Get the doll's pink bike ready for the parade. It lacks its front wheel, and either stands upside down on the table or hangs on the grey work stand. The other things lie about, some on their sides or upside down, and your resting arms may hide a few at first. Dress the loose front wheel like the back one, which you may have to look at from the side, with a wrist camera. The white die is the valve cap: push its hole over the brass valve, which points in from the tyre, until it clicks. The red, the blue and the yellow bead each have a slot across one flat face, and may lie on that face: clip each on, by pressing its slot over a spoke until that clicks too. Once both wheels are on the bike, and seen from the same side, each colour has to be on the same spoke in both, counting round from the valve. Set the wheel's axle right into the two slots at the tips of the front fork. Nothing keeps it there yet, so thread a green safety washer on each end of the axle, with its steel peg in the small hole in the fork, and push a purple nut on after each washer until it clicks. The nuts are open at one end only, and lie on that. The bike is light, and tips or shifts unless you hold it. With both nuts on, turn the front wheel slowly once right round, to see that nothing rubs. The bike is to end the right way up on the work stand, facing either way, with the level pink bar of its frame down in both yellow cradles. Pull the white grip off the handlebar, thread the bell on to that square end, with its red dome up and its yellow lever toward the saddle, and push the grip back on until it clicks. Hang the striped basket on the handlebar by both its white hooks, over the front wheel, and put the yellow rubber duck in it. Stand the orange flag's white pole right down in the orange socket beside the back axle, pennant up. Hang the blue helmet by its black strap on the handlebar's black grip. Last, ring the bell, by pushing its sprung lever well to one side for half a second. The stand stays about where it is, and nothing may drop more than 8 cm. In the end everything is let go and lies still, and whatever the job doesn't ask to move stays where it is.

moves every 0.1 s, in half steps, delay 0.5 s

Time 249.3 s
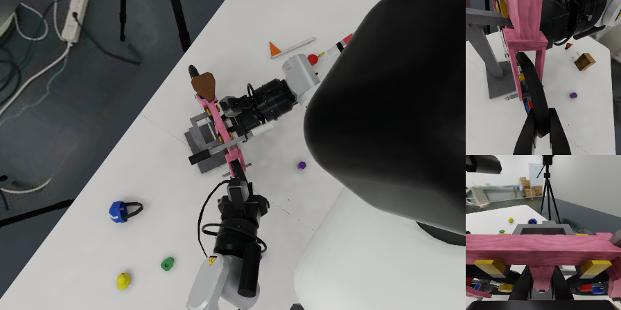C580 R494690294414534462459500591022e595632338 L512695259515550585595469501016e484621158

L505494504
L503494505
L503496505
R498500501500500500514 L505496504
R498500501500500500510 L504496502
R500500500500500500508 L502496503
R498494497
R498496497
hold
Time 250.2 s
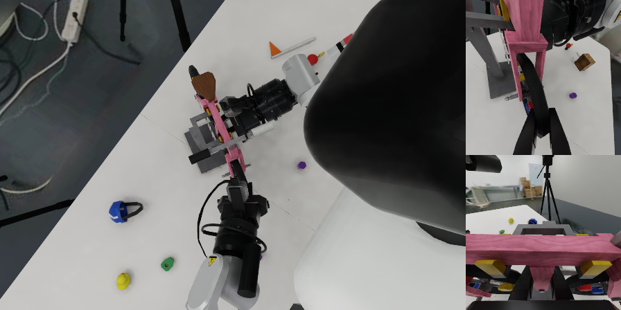C580 R494690294414534462459500591022e595632338 L512694259515550585595469501016e483621158

hold
hold
hold
hold
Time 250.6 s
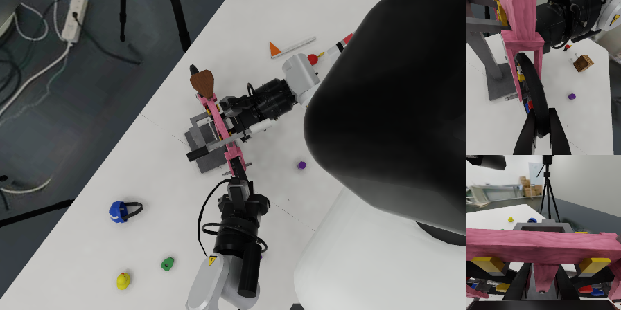C580 R494691295414535462459500591031e595632338 L513693260516549586595469500016e483621158

L500502500
L499502503
L498502504
L498500504
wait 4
L502498499
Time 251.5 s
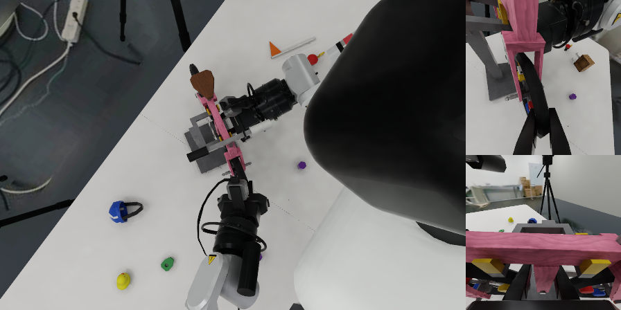C580 R494690295414535462459500591031e595632338 L512694260516550585595469500016e483621158

L503498498
L502496496
L499498496
L499500498
L498500501
L498500501
L498500504
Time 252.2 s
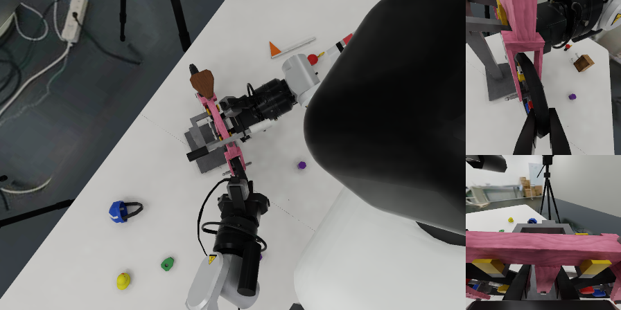C580 R494690295414535462459500591031e595632338 L513693260516549585595469500016e483621158

L498500504
L498500504
L498498504
L498498504
hold
